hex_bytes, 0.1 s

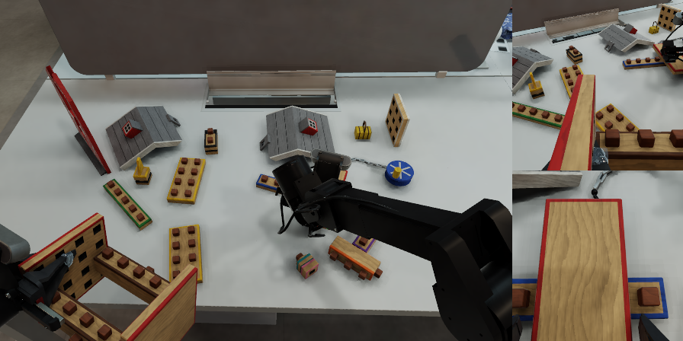R 121 658 471, 25 71 65, 93 1 -37, 72. L -293 480 252, 47 31 83, 87 1 -49, 16. Camera 701, -3 77 64, 100 3 0

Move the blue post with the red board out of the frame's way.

8067FD8238008008002DA800800800800800800FFF
